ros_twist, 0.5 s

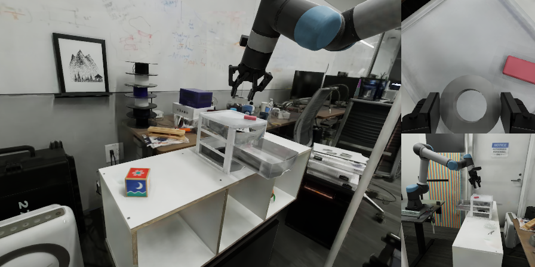R 672 29 569, 39 -19 -90, -60 -79 -9, 45. Camera 250 544 654, 72 -60 -34, -61 -78 8

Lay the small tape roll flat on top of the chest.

twist: {linear: {x: 0.000, y: 0.000, z: -0.043}, angular: {x: 0.00, y: 0.00, z: 0.00}}
gripper: {position: 0.004}
